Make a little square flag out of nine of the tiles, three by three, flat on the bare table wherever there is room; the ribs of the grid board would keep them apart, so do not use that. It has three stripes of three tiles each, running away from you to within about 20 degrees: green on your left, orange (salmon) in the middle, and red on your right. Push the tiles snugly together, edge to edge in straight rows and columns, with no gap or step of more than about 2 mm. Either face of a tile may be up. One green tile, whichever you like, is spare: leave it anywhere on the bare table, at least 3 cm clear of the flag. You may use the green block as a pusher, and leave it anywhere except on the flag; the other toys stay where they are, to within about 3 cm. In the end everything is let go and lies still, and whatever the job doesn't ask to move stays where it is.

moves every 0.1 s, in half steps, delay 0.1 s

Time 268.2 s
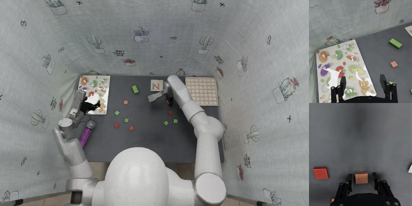C569 R525805369500600500468500595035e556712299 L411758354522558578596504471071e419754235

R500500500500500500484
R500500500500500500493
R500500500500500500493
R500500500500500500493
R500488500
R500474500
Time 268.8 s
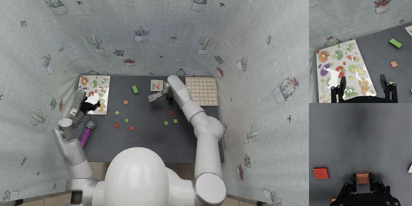C569 R525805369500600500468500595023e556712299 L411758354522558578596504471071e419754235

R479470483500486500490
R460474464500472500490
R466484470500476500490
R468488470502474498490e516476505
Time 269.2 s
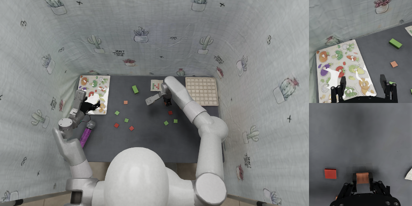C569 R519800364499600499457500590023e560710299 L411758354522558578596504471071e419754235

R460488460502466498490e514470507
R473490476502478498490
R473492478502478500490
R462494464500468500490
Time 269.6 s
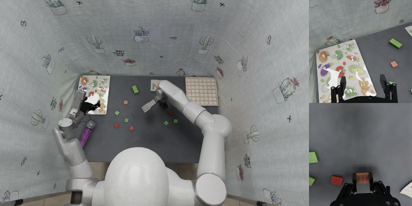C569 R512799357500600500442500581023e562706300 L411758354522558578596504471071e419754235

R451496457500462500490e493476510
R454498461500462498490e489472513
R458498464502460498490
R456500464502462500490
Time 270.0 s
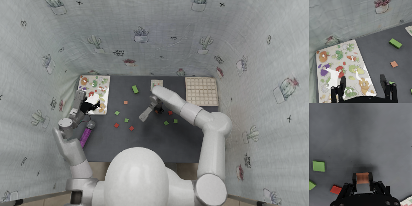C569 R503799349500600499423500564023e561703301 L411758354522558578596504471071e419754235

R460504464500462500490
R460506466500462500490e477478511
R464506470502462500490e475476511
R469504476502462498490
